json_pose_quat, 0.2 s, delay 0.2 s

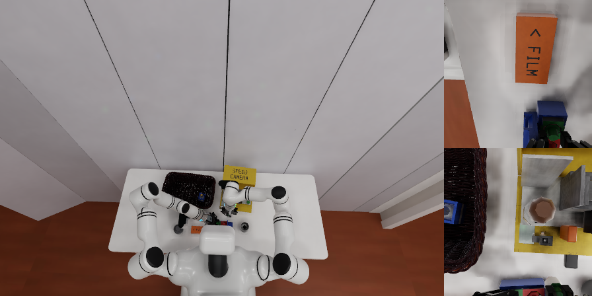R 299 -45 108, 0 0 -100, -2 -100 0, 12. L 258 18 54, 1 -51 -86, 100 2 0, 22. Camera -96 -8 1435, 52 1 -85, 4 -100 1
{"right": {"position": [0.299, -0.045, 0.108], "rotation": [0.001, 1.000, -0.009, 0.000], "gripper": 0.012}, "left": {"position": [0.258, 0.018, 0.054], "rotation": [0.187, 0.675, 0.689, -0.187], "gripper": 0.022}}

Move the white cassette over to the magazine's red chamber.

{"right": {"position": [0.293, -0.038, 0.118], "rotation": [-0.056, 0.997, -0.059, 0.014], "gripper": 0.000}, "left": {"position": [0.257, 0.021, 0.094], "rotation": [0.210, 0.685, 0.665, -0.211], "gripper": 0.023}}
